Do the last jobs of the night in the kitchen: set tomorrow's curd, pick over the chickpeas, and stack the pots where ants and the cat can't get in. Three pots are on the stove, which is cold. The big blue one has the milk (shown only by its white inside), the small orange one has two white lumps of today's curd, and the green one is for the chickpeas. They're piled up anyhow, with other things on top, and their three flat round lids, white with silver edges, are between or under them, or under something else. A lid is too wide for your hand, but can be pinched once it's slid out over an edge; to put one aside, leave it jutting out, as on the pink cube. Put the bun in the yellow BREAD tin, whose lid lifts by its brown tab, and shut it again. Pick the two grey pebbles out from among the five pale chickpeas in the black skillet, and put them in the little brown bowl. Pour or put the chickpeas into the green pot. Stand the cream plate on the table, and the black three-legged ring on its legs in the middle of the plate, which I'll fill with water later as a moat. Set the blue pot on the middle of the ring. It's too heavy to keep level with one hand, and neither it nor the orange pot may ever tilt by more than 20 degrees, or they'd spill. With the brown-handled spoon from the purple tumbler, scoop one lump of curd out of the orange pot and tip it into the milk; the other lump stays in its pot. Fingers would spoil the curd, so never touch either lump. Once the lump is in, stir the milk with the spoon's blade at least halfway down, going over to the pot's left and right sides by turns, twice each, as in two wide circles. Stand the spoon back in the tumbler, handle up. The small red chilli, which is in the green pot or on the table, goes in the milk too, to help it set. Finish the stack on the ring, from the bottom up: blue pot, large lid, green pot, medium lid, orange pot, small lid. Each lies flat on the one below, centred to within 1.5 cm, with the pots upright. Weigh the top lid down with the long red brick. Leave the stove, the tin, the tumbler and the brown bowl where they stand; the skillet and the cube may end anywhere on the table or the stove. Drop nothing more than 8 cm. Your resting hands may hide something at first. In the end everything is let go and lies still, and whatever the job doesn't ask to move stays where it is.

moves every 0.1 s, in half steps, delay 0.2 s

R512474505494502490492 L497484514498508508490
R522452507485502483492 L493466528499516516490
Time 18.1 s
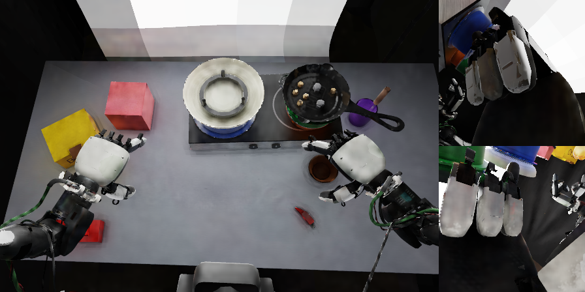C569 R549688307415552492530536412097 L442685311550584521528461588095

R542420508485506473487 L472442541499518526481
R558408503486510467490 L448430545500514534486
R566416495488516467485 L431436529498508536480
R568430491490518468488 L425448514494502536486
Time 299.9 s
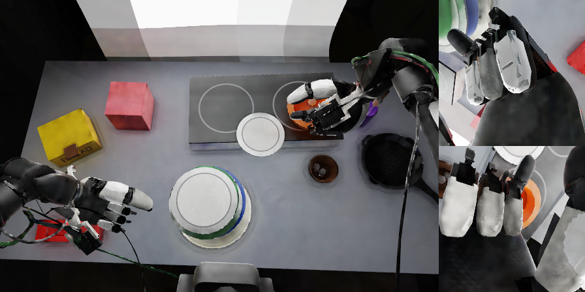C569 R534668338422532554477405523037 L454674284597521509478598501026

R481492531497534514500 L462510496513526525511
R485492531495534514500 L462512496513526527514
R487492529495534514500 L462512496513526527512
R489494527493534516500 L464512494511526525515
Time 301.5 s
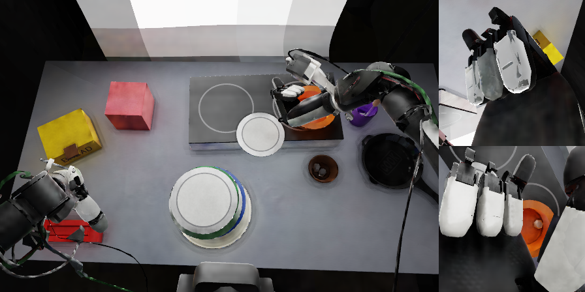C569 R530666359493540592550422538037 L420685280542586472442550564070

R510510504483530515500 L461512488511526527506
R512510501483530515500 L463512488511528527505
R510510500483530515500 L461514486509528528500
R512512497481530515500 L461516486507530528500
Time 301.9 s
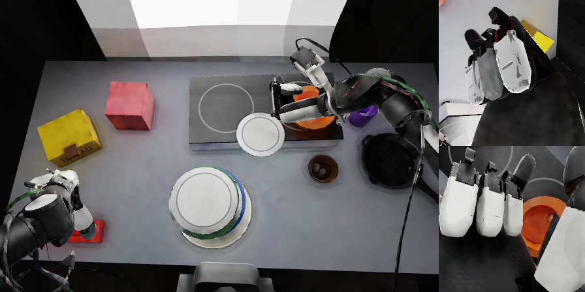C569 R532668360508551586566433534037 L412687280521595475446533578075

R510512496481528517500 L459516484507530528500
R510514492481528517500 L461516484507530528500
R510516492479528515500 L463516482507530530500
R510518490479528515500 L463518484507528530500
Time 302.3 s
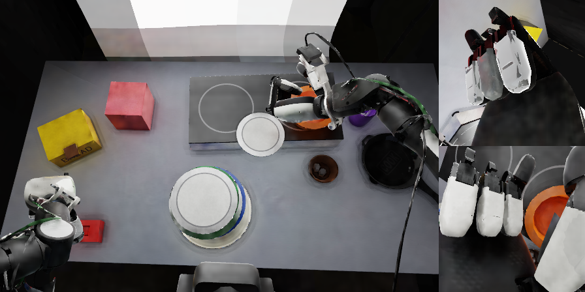C569 R535671359519565574580446527037 L403690279500598482457516589075

R507516488479528517500 L463518484507528530500
R507518484479528515500 L471518485505524524500
R507518484479526515500 L477518487505520518500
R505518482479526515500 L490512492502510508500
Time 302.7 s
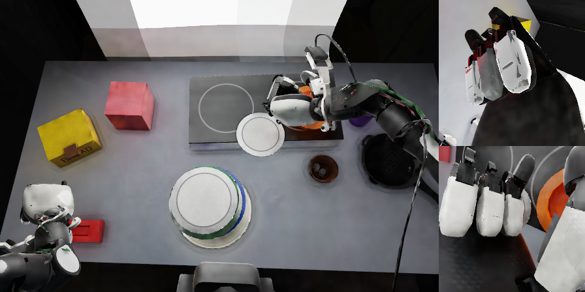C569 R536675357524576560589458518037 L396691277480597490470503595075

R505518482479526515500 L496506494
R501510488488516511500
R502508490490512508500
R503510488486514509500
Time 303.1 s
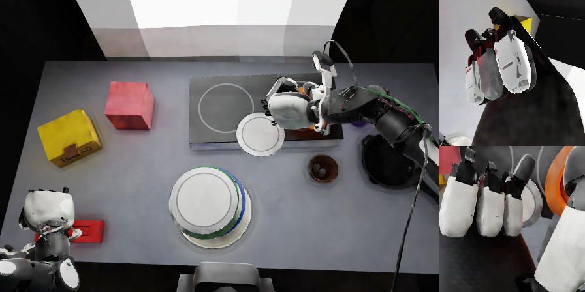C569 R537679353525587543595470507037 L394693275474596492475501597075

R501510488486514509500
R500508490490512506500
R500506490492510506500
R500508490490510506500
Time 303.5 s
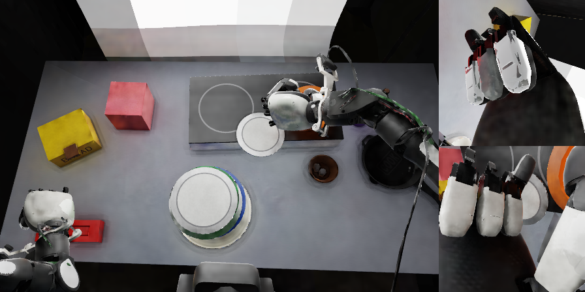C569 R538680351523591533597475501037 L394693275474596492476501597075

R502508490490510506500
R502502496496506502500
R500500498
hold
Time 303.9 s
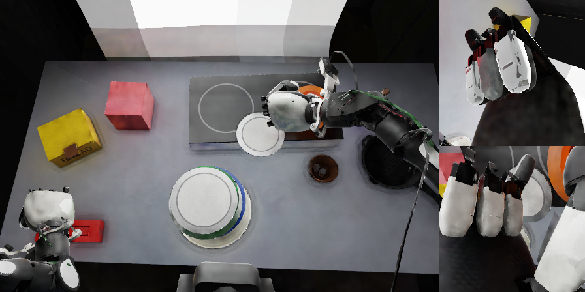C569 R538682349521594526598479496037 L394693275474596492476501597075

hold
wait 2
R502522500
R502546500
R504560498
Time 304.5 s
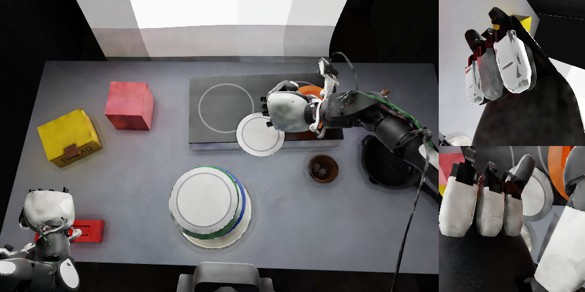C569 R538682349521594527598480495037 L394693275474596492476501597075

R500556498
R498540498
R498520500498502502461
R498506500498500502461
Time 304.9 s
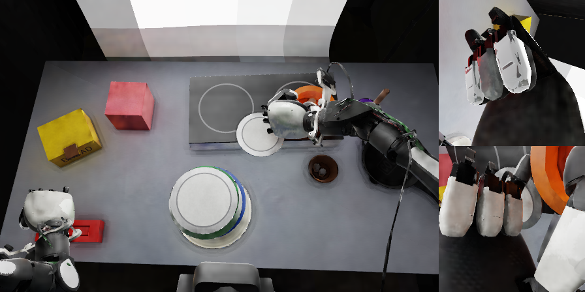C569 R539692348522594526598479495037 L394693275474596492476501597075

R500500502500500500477
hold
hold
hold
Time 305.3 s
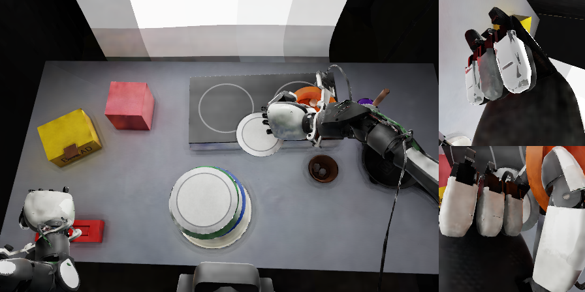C569 R539693348521594525598479495002 L395693275474596492476501597075

hold
R500486500
R500470500
R498458502
R502456504
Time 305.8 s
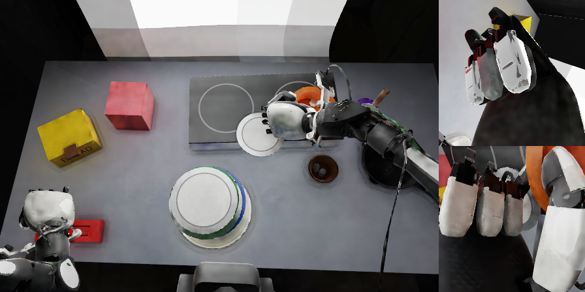C569 R538691348521595524598479494002 L395693275474596492476501597075

R504472504
R502488502
hold
hold
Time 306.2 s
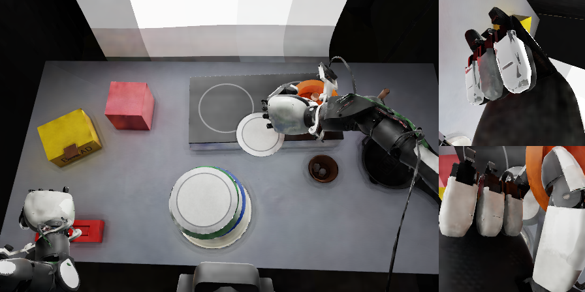C569 R538686349521594525598480494002 L395693275474596492476501597075

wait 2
R483488479500490500500
R466478458500480500500
R466478460500480502500
R464478458500480500500
R462476452500478500500
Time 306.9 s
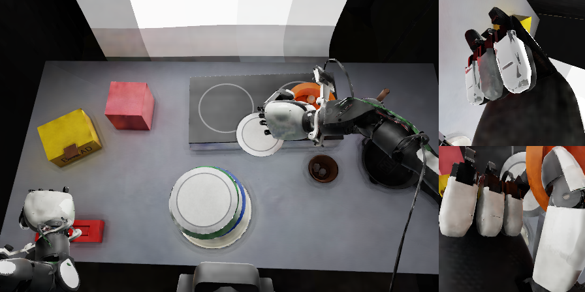C569 R533683342518595527598480505002 L395693275474596492476501597075

R457470448500476500500
R468480460500482500500
R468478462502480500500
R464476454500478500500
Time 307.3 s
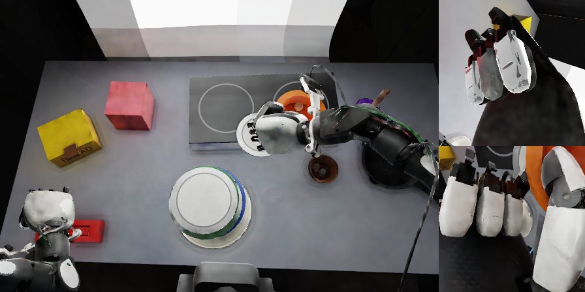C569 R525679334514595529596480519002 L395693275474596492476501597075

R455472448500474502500
R464480460500480502500
R466482460500480500500
R462480454502478500500
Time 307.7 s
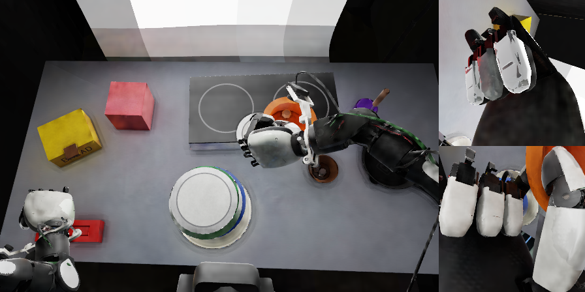C569 R518675325509595530592481533002 L395693275474596492476501597075

R455478444502474500500
R466484458500480500500
R464486460500480500500
R460484456500478500500
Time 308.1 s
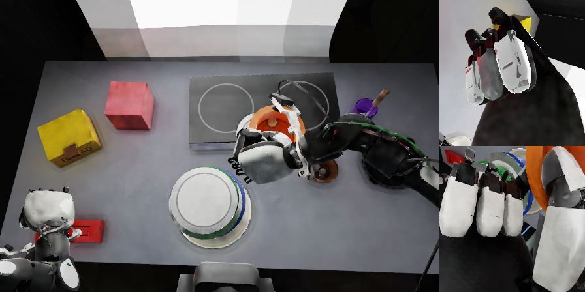C569 R511671316505595532586480546002 L395693275474596492476501597075

R451482444500474502500
R462488458500480502500
R462490458500480500500
R456488450500476500500
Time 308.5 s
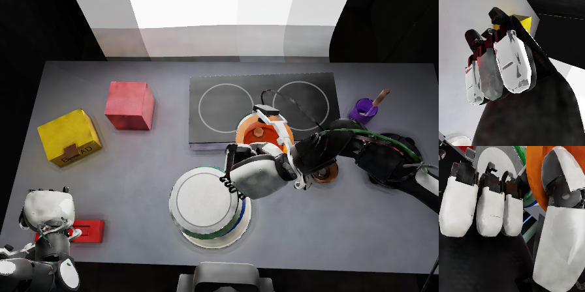C569 R505669308501595532579480557002 L395693275474596492476501597075

R449486442500472502500
R464492456500480500500
R464492460500480500500
R456490452500476502500
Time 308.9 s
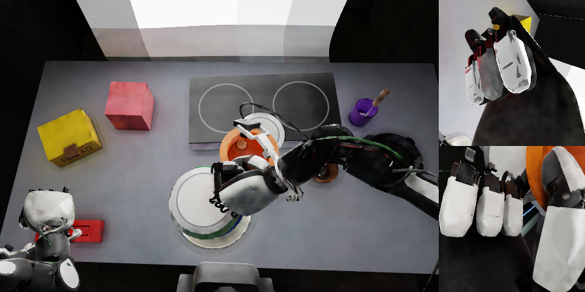C569 R497667299496595532570480569002 L395693275474596492476501597075

R449490442500472502500
R462494456500480500500
R462494458500480500500
R456492450500476500500
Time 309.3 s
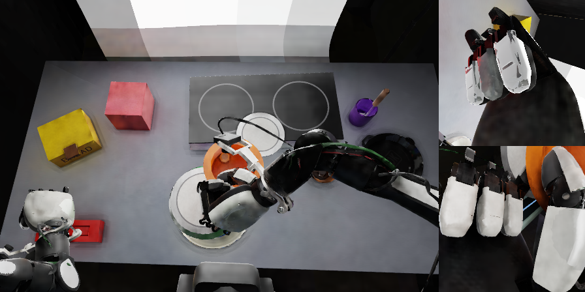C569 R490666290491595531559480578002 L395693275474596492476501597075

R453492444500474500500
R455500448500476502500
R464508458500480502500
R477520475500488500500
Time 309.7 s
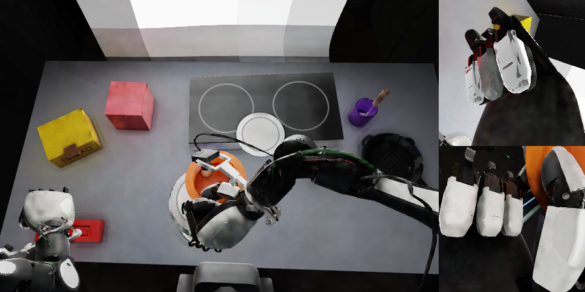C569 R482665282487594530548479585002 L395693275474596492476501597076

R487532485500492500500
R494536492
R498536498
R498522502500502500540
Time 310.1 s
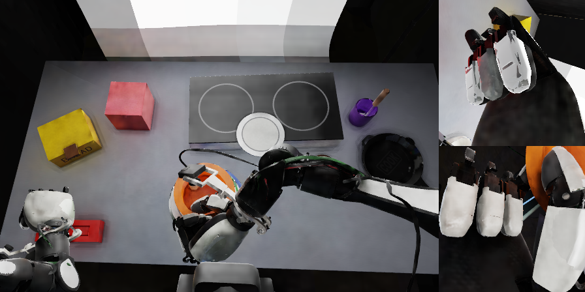C569 R479670278484595529542480589002 L395693275474596492476501597076

R498508502500502500540
R498500502500500500533
R498500500498500500521
R498500500500500500514
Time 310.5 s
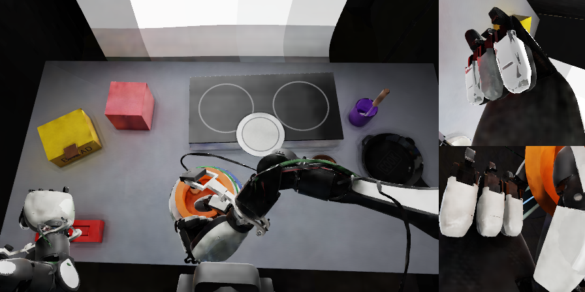C569 R480673278485594529542479588027 L395693275474596492476501597076

R500500500500500500509
R500500500500500500507
R500500500500500500506
R500500500500500500505
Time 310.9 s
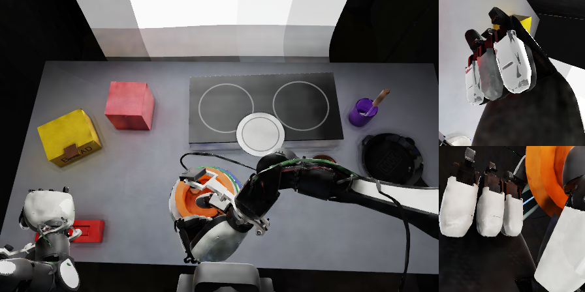C569 R479673278485594529543480588036 L395693275474596492476501597076

hold
R498478496
R496456492
R494440490
R495440488
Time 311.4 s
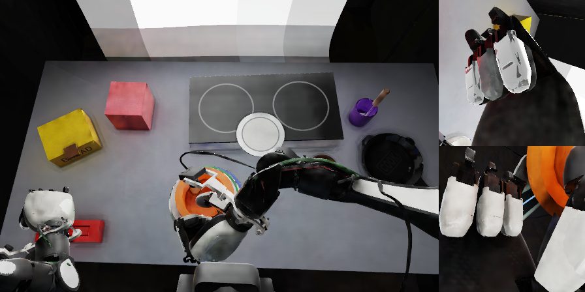C569 R479670278486595529543479588036 L395693275474596492476501597076

R498464494
R500488498
hold
hold
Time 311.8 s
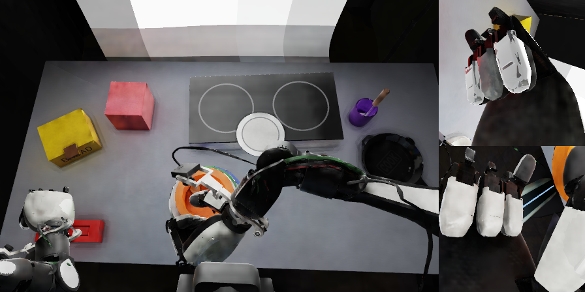C569 R478661276484594529543480588036 L395693275474596492476501597076

R516492509510496498500 L500506500500506496500
R529484521520492495500 L500512500502512490500
R542472534530488493496 L494518498501518486500
R548466544536486492500 L492522498501522482500
R552464546538486492495 L490524498499524482500
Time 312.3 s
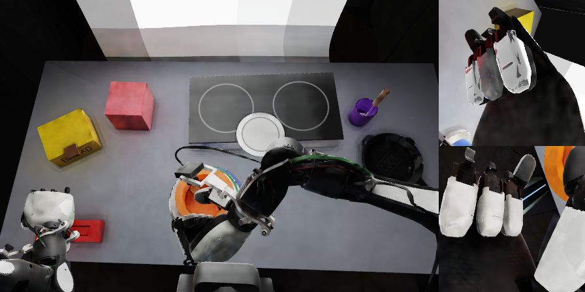C569 R482659280486591539537469587036 L396695276483598496482501598076

R556464545538486492500 L488524497501526484500
R556476543538486492500 L488520497501522488500
R556488543538486492500 L490518496500516490500
R556510543538488492500 L494512498500508494500
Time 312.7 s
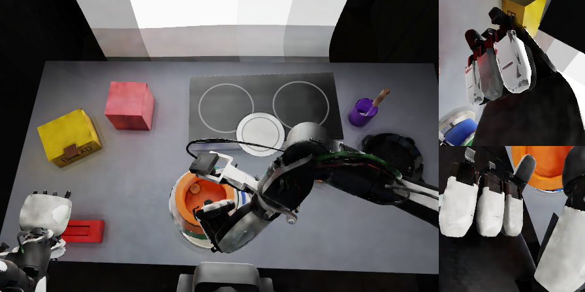C569 R491652287484580557527448581035 L395699276495600500496500600076

R558524543538488490500 L496504500
R556540541534490490500
R552550538532492492500
R541542528522496495500
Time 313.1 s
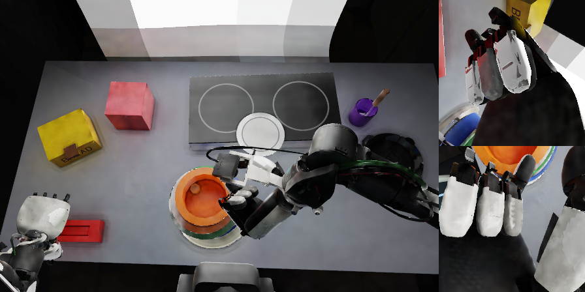C569 R502655296480561576513424564035 L394701276498600500501500600076

R537546524520496495500
R533554526522492497500
R537564526524492495500
R529542519514498495500
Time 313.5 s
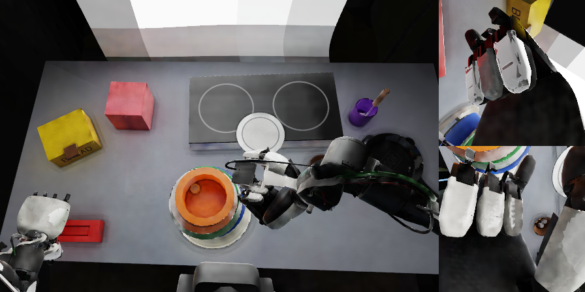C569 R508665302476548584507414551035 L394701276498600500501500600076

R525542517514498497495
R523552521518494499495
R531568523520494495500
R527550519514498495500
